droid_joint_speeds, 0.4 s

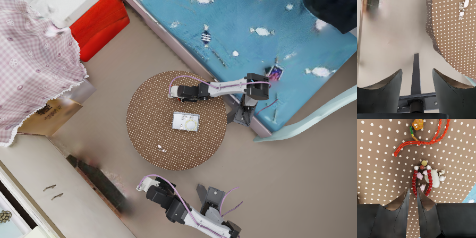R joints 18 94 58 -30 8 -2, 331 -229 51, 42 0 -91, 28 -95 13, 12. L joints -9 77 81 -67 0 -1, 280 270 222, 46 -7 -89, -13 -99 1, 49. Camera 272 69 1405, 5 -11 -99, -93 -36 -1

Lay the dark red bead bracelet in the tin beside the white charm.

[-0.02, 0.09, -0.07, 0.15, -0.02, -0.01, 0.87, 0.00, 0.00, 0.00, 0.00, 0.00, 0.00, 0.43]
